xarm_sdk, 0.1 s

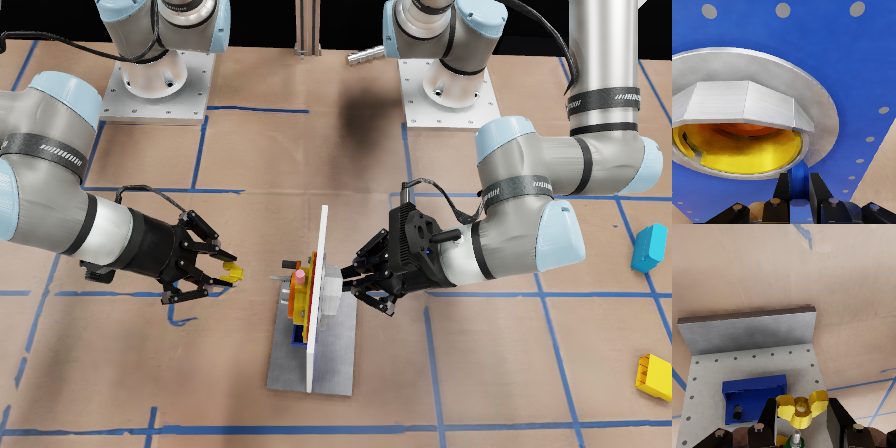R 586 -116 194, -6 64 -76, -99 8 15, 36. L 600 63 194, -6 -77 -63, -100 9 -1, 16. Camera 850 11 814, -49 6 -87, 2 100 6
right.set_servo_cartesian([585.9, -116.2, 194.1, 169.1, 38.9, -101.8])
right.set_gripper_position(349)
left.set_servo_cartesian([600.2, 62.6, 193.8, -179.1, -50.6, -96.0])
left.set_gripper_position(154)

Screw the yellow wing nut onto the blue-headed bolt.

right.set_servo_cartesian([587.2, -99.6, 193.0, 169.2, 39.0, -101.6])
right.set_gripper_position(0)
left.set_servo_cartesian([600.2, 62.5, 193.9, -179.1, -50.6, -96.0])
left.set_gripper_position(5)
